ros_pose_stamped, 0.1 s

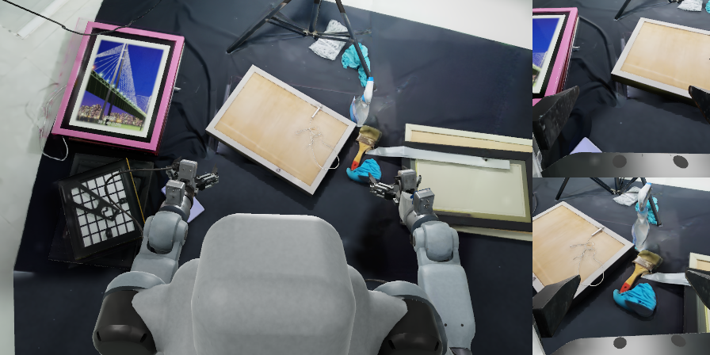R 424 -335 251, 79 21 -58, 24 -97 -2, 101. L 432 205 251, 81 -13 -57, -16 -99 0, 101. Camera 8 14 1490, 29 0 -96, 4 -100 1
right_pose: {position: {x: 0.4244, y: -0.3346, z: 0.2508}, orientation: {x: -0.883, y: -0.104, z: -0.452, w: 0.066}}
right_gripper: {position: 0.1014}
left_pose: {position: {x: 0.4318, y: 0.2048, z: 0.2509}, orientation: {x: 0.882, y: -0.070, z: 0.464, w: 0.036}}
left_gripper: {position: 0.1014}

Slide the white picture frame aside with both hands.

right_pose: {position: {x: 0.4246, y: -0.3168, z: 0.2436}, orientation: {x: -0.893, y: -0.088, z: -0.435, w: 0.078}}
left_pose: {position: {x: 0.4497, y: 0.2034, z: 0.2419}, orientation: {x: 0.890, y: -0.057, z: 0.450, w: 0.044}}
